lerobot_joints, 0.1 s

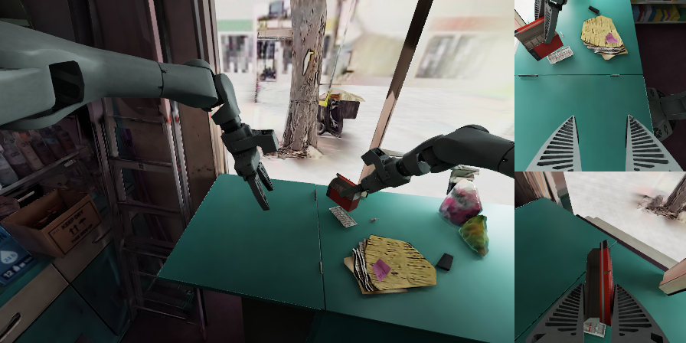R joints 21 -66 -78 -81 66 -44 22, 710 -329 130, 52 30 -80, 50 -86 0, 51. L joints -58 29 115 -81 -53 26 -61, 564 -4 224, -6 -40 -91, -99 17 -1, 84. Base. Camera 60 25 644, 84 1 -54, 1 -100 0
{"right_j1.pos": 21.4, "right_j2.pos": -65.7, "right_j3.pos": -77.8, "right_j4.pos": -80.9, "right_j5.pos": 65.7, "right_j6.pos": -44.3, "right_j7.pos": 21.8, "right_grip.pos": 42, "left_j1.pos": -58.3, "left_j2.pos": 29.4, "left_j3.pos": 114.9, "left_j4.pos": -80.9, "left_j5.pos": -53.0, "left_j6.pos": 26.0, "left_j7.pos": -61.2, "left_grip.pos": 70, "forward.pos": 0.0, "left.pos": 0.0, "turn_left.pos": 0.0}

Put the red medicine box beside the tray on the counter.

{"right_j1.pos": 21.3, "right_j2.pos": -61.1, "right_j3.pos": -76.0, "right_j4.pos": -72.5, "right_j5.pos": 69.7, "right_j6.pos": -46.8, "right_j7.pos": 15.2, "right_grip.pos": 39, "left_j1.pos": -59.0, "left_j2.pos": 29.2, "left_j3.pos": 116.3, "left_j4.pos": -80.9, "left_j5.pos": -54.5, "left_j6.pos": 25.5, "left_j7.pos": -60.8, "left_grip.pos": 71, "forward.pos": 0.0, "left.pos": 0.0, "turn_left.pos": 0.0}
